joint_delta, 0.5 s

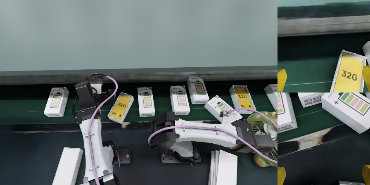R joints -96 53 51 -80 -37 -78, 83 -327 184, 58 -18 -79, -27 -96 1, 94. L joints 17 47 43 -34 16 11, 273 218 217, 80 -4 -59, -4 -100 2, 94. Camera -138 28 849, 54 0 -84, -2 -100 -1

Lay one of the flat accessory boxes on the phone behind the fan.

R350602544446556306500
